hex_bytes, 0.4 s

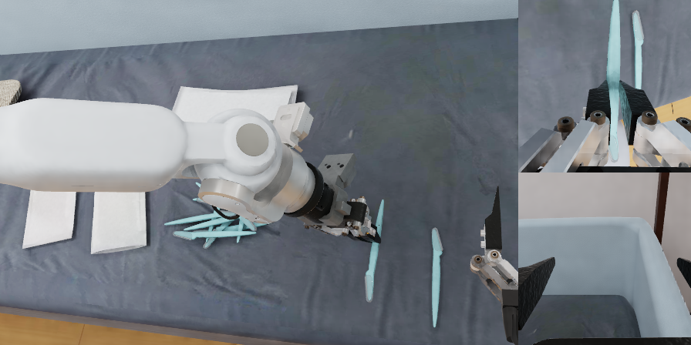R 111 485 208, 14 -3 99, 99 3 -14, 97. L -75 768 287, 37 93 -6, 89 -37 -26, 10. Camera 858, -27 84 46, 95 30 0

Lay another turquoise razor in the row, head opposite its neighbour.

8008008008008008000007C3965ACE740806748FFF
